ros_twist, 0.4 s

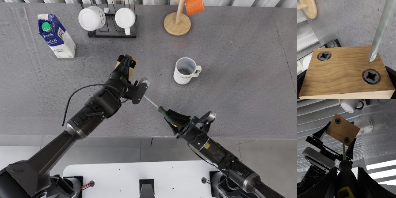R 220 -84 162, 68 73 0, -17 15 -97, 27. L 378 70 181, 74 -13 -66, -56 42 -71, 88. Camera 66 1 789, 33 -2 -94, -3 -100 1

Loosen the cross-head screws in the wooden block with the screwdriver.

right_twist: {linear: {x: -0.001, y: 0.000, z: 0.002}, angular: {x: 0.01, y: 0.00, z: -0.01}}
right_gripper: {position: 0.000}
left_twist: {linear: {x: -0.018, y: -0.019, z: 0.009}, angular: {x: 0.00, y: -0.01, z: -0.06}}
left_gripper: {position: 0.047}
